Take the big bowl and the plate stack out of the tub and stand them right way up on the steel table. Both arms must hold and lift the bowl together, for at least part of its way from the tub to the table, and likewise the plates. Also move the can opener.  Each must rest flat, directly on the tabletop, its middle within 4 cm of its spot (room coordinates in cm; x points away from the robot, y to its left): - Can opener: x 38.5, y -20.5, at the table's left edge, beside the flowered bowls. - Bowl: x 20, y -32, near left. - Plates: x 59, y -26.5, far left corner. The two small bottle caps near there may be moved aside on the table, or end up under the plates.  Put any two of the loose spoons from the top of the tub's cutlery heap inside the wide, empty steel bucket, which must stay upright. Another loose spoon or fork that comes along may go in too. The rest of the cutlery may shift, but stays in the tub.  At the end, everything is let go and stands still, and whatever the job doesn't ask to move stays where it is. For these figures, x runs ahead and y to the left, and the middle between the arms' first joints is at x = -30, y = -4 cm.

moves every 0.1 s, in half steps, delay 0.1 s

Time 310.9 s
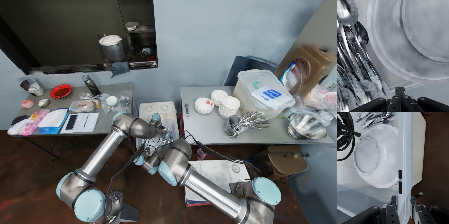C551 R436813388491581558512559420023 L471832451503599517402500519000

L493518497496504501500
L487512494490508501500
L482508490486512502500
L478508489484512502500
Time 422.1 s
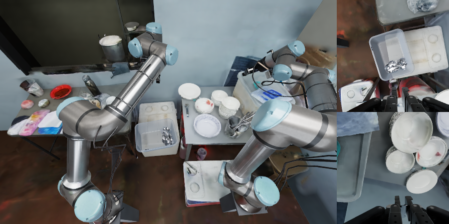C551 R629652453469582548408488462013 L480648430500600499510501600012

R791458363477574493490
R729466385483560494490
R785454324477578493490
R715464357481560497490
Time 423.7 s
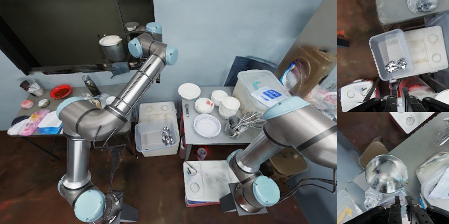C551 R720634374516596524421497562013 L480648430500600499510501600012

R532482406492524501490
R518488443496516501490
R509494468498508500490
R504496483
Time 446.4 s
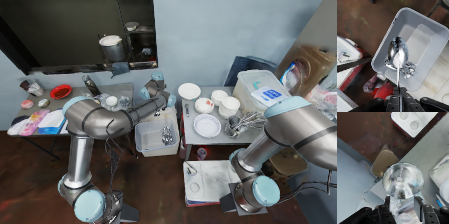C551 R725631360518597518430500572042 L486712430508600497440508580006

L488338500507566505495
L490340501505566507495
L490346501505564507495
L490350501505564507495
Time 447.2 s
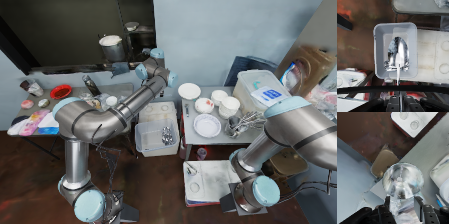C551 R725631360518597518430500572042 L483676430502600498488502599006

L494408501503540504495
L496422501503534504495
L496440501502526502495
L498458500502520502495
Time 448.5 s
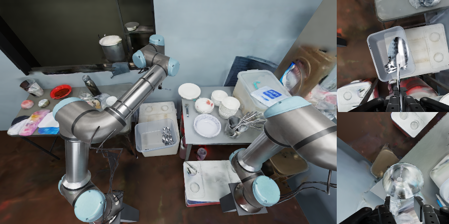C551 R725631360518597518430500572042 L483661430500600500510500600006

R482506545502486500500
R458516595508470501500
R423528659512452502500
R377538719519432503500
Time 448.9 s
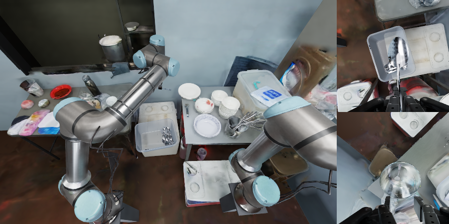C551 R722632367517596521425499566042 L483661430500600500510500600006

R390534686517442504500
R347540721521428503500
R379530664515444504500
R322538705521428505500
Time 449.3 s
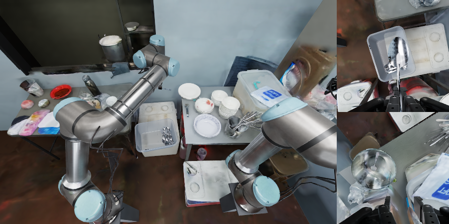C551 R709636389510595531412494546042 L483661430500600500510500600006

R358530657515444504500
R287538700521424505500
R329530653517440504500
R249536687523418507500
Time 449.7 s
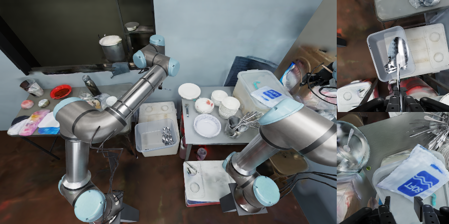C551 R690640411499592539403490520042 L483661430500600500510500600006

R299528641519436505500
R213534664526416508500
R271528621519434507500
R186532632526414510500
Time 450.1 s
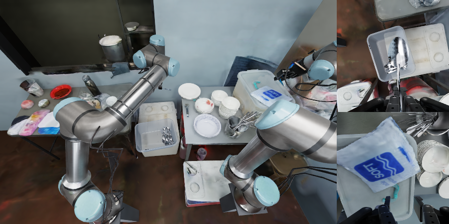C551 R663643431484588545401487489042 L483661430500600500510500600006

R251526594520434509500
R168530594526416512500
R241524565520436509500
R160526555526418514500
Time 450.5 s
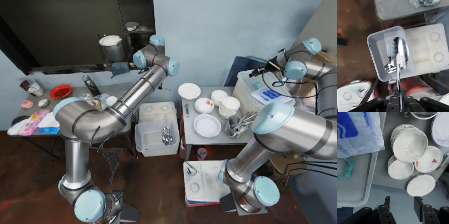C551 R629646444466583545410486458042 L483661430500600500510500600006

R236520533520436511500
R164524514526420514500
R241518502520440511500
R181520479525426517500
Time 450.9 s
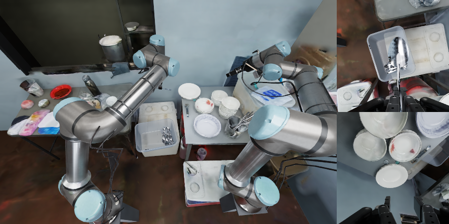C551 R593649450449576540428488432042 L483661430500600500510500600006

R258516476518444513500
R207516451521432517500
R279512456516448514500
R241514430519440517500
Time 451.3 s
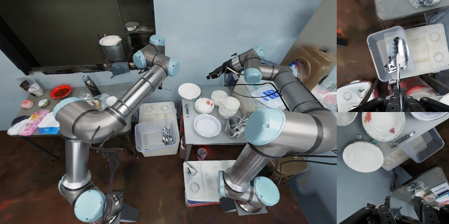C551 R560651447435570531449491414042 L483661430500600500510500600006

R305510442514454512500
R282512421517448516500
R280510410517448516500
R292510406515450516500
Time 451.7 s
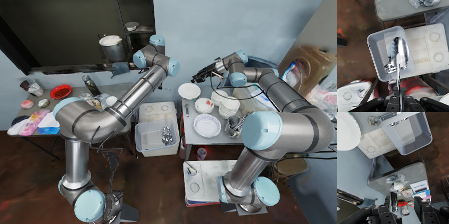C551 R533652440425564520470495405042 L483661430500600500510500600006

R330508416512460514500
R384506441507472509500
R432504462505484505500
R465504479503492504500
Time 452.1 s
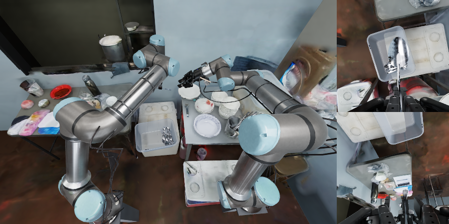C551 R512653430419558510487499401042 L483661430500600500510500600006

R482504490
R491504495
R495502497
R496502499
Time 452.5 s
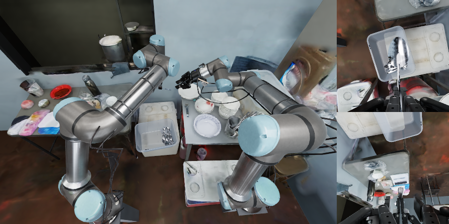C551 R509653428418557509489500401042 L483661430500600500510500600006

hold
hold
hold
hold
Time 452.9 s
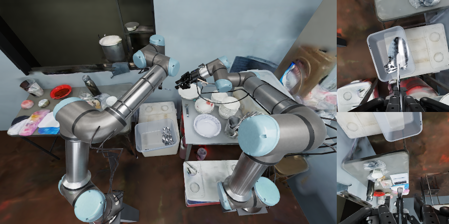C551 R509653428418557508490500401042 L483661430500600500510500600006

hold
R482514505
R439546511
R393576512
R380584510
R404570506
R436546502
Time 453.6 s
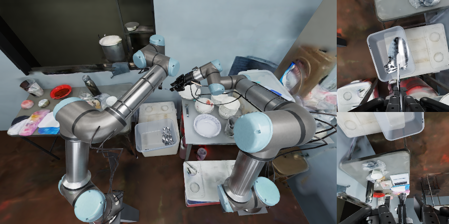C551 R499660430418557508490500401042 L483661430500600500510500600005

R464526501
R482514501
R492506499
R496504501
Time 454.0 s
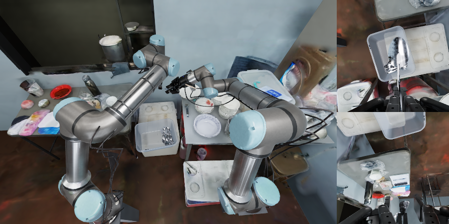C551 R493664430418557508490500401042 L483661430500600500510500600005

hold
hold
R502500500500500500460
R502498500500500500460
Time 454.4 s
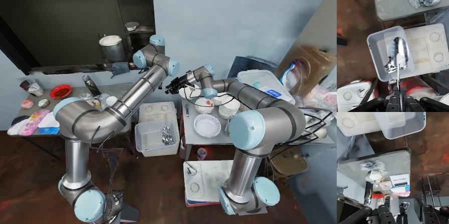C551 R492665430418557508490500401042 L483661430500600500510500600005

R502498500500500500460
hold
R502498500500500500469
R502498500500500500485
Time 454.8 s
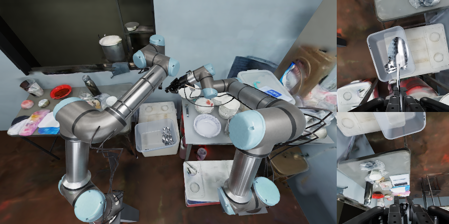C551 R492665430418557508490500401014 L483661430500600500510500600006

R502498500500500500486
R500498500500500500486
R500498500500500500486
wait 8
L498500500500500500515
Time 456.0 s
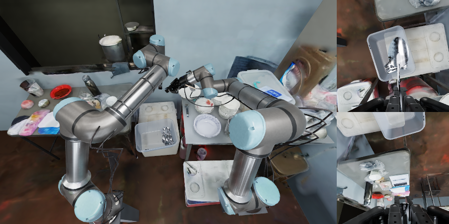C551 R493665429418557508490499401014 L483661430500600500510500600006

L498500500500500500515
L498500500500500500515
L498500500500500500515
L498500500500500500511
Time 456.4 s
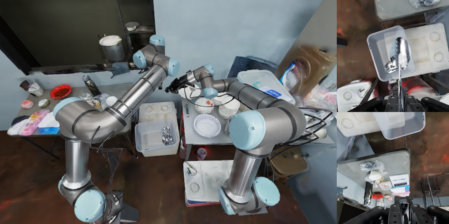C551 R493665429418557508490499401013 L483661430500600500510500600015

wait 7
L500474500
L500450500
L490426500500500500515
L477412497500500500515
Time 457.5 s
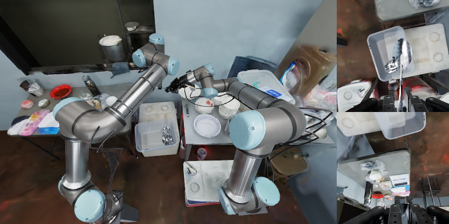C551 R493664430418557508490500401013 L482659430500600500510500600020

L478426499500500500532
L482442499500500500532
L488464500500500500526
L494482501500500500517
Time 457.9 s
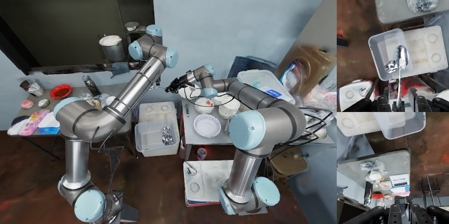C551 R493665430418557508490500401013 L480649430500600500510500600039

L498492500498500500510
hold
hold
R513500508500502498490
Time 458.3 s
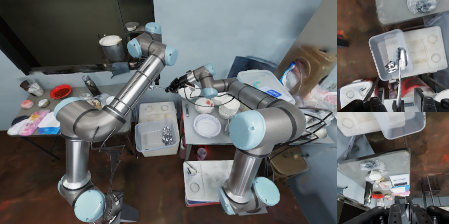C551 R493665430418557508490500401013 L479647430500600500510500600053

R547496531497510496490
R603490564493524491490
R675482599490540487490
R752472628485558482490
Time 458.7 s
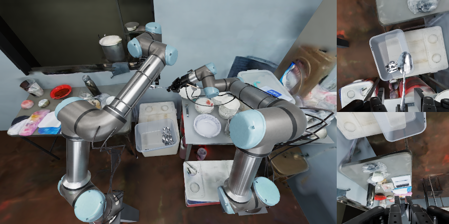C551 R498665433420559510486498401013 L480647430500600499510501600053

R716476605488550486490
R776470612483562482490
R712476580486548488490
R785468583482564485490
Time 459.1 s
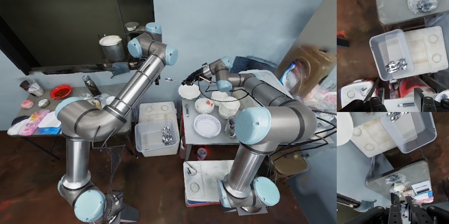C551 R529662448429566525461494408013 L480648430500600499510501600053

R723474560486550488490
R810464557480568485490
R744472538484554488490
R831462523478572485490
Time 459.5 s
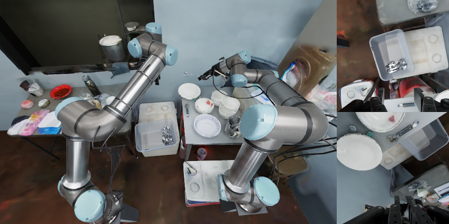C551 R556659455439571535443490419013 L480648430500600499510501600053

R761470512484556488490
R846458485478576487490
R768466480482560490490
R701474478487546492490
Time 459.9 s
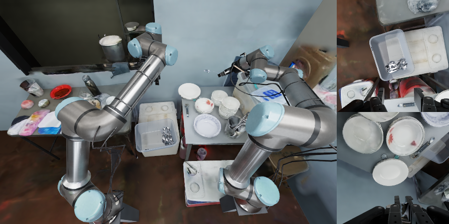C551 R592656458453577543423488438013 L480648430500600499510501600053

R767464446480562491490
R709470453485548492490
R805456406478574491490
R742464417483560492490
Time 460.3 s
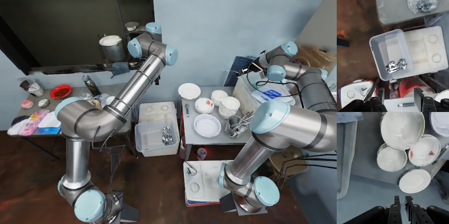C551 R621652453467582546410487458013 L480648430500600499510501600053

R809452363476580491490
R738462386481562495490
R786452330477580493490
R716462363481562495490
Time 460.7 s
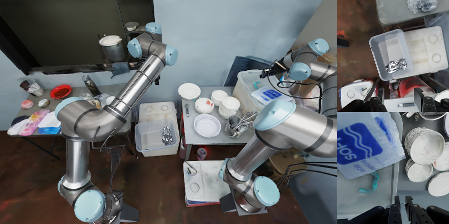C551 R654648440483587546402488487013 L480648430500600499510501600053

R750452309477578493490
R687462347483558494490
R712452296479572495490
R656462339485556496490
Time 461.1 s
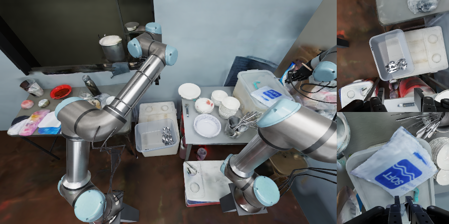C551 R685643418499592540402490520013 L480648430500600499510501600053

R670454295481568497490
R624464342486552498490
R631458307482560499490
R626454287482564499490
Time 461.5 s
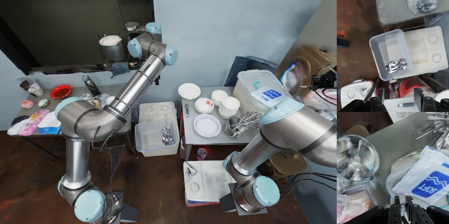C551 R702639399508594533409493542013 L480648430500600499510501600053

R597462326486552498490
R587462323486552498490
R568466344488544498490
R552472373490536500490
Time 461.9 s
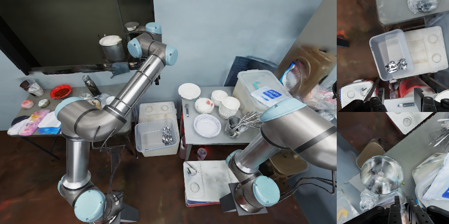C551 R715634377515596524421497562013 L480648430500600499510501600053

R535480410494526499490
R520486444496516499490
R510490470498508500490
R506494485
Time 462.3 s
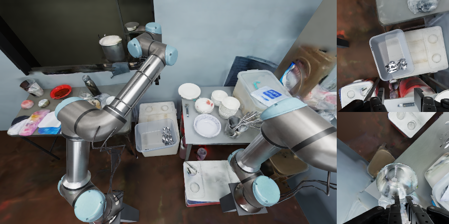C551 R720632365518597519429499571013 L480648430500600499510501600053

R503494491
R501496496
hold
hold
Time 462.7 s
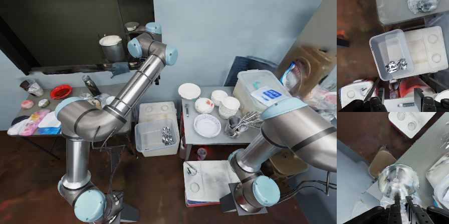C551 R720631364518597518430500572013 L480648430500600499510501600053

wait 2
R505508503
R516534510
R532572522
R545620532
R555666544
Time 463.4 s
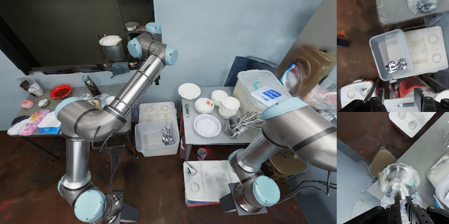C551 R723636365518597518430500572013 L480648430500600499510501600053

R558708550
R552742553
R536696541
R524710539
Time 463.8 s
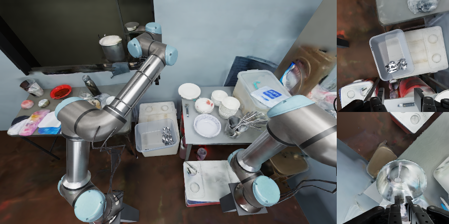C551 R729657370518597518430500572013 L480648430500600499510501600053

R507722535
R495740533
R478748528
R465738521
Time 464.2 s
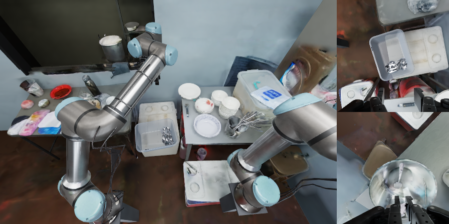C551 R731683374518597518430500572013 L480648430500600499510501600053

R456712515
R453676509
R460630504
R470584502
